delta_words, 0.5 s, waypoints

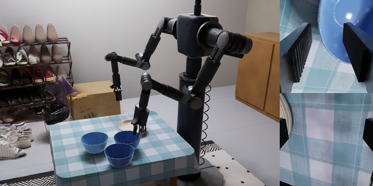R -153 801 2033, 12 93 -35, -32 37 87, 73. L -17 812 1521, -16 97 21, -63 -26 73, 33. Camera 944, 0 34 94, 100 0 0

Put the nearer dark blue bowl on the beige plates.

R open 2 L left 1 down 22 near 1 tipaway 0 open 2
